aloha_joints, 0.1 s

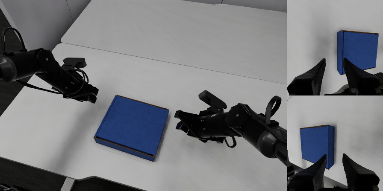R joints 18 96 -53 38 34 -3, 318 -113 118, 24 48 -84, -4 -86 -50, 39. L joints -4 94 -58 -22 45 10, 341 223 130, 23 -27 -93, -7 -96 26, 44. Camera 5 -61 689, 57 15 -81, 25 -97 0
[-0.065, 1.642, -1.016, -0.387, 0.786, 0.166, 0.45, 0.312, 1.682, -0.918, 0.666, 0.596, -0.047, 0.39]

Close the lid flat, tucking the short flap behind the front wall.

[-0.062, 1.635, -1.015, -0.377, 0.779, 0.161, 0.44, 0.279, 1.660, -0.918, 0.635, 0.632, -0.032, 0.40]
